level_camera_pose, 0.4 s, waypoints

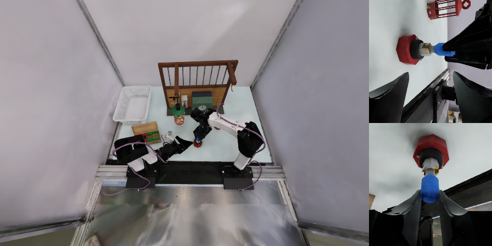R 75 858 381, -1 100 4, 72 3 -70, 25. L 8 876 344, 70 25 67, 35 -94 -2, 70. Camera 961, -2 86 50, 100 2 0
R519714345499600504572503430025 L502719336570525567535406498070

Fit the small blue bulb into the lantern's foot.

R519716346501600502561501421000
